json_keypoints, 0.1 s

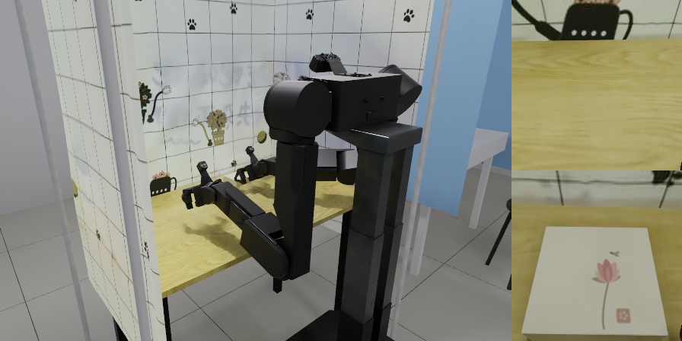R 584 -98 44, 86 6 -50, 8 -100 1, 99. L 447 221 94, 93 -3 -36, -2 -100 2, 99. Camera -562 792 598, 72 -60 -34, -64 -77 0
{"right": {"points": [480.5, -105.8, 104.1, 579.4, -38.7, 43.6, 588.6, -157.7, 44.3]}, "left": {"points": [334.7, 223.8, 137.1, 445.3, 161.2, 94.9, 448.0, 280.2, 93.1]}}

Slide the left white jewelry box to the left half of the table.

{"right": {"points": [495.0, -104.2, 98.0, 594.1, -37.3, 37.4, 603.0, -156.3, 38.2]}, "left": {"points": [334.0, 221.9, 137.5, 444.6, 159.2, 95.1, 447.2, 278.3, 93.3]}}
